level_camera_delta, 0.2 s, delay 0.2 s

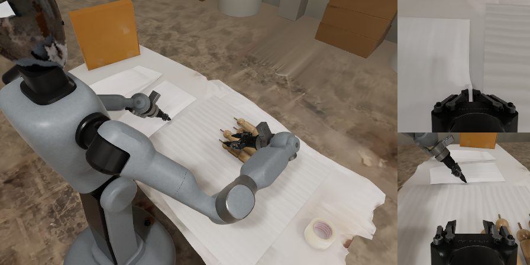R 131 910 768, -60 56 57, 69 0 72, 55. L -173 1065 1052, 37 81 46, 78 0 -63, 9. Camera 1077, 0 75 66, 100 1 0

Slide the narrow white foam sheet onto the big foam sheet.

R500500500500500500499 L505485493495500495491
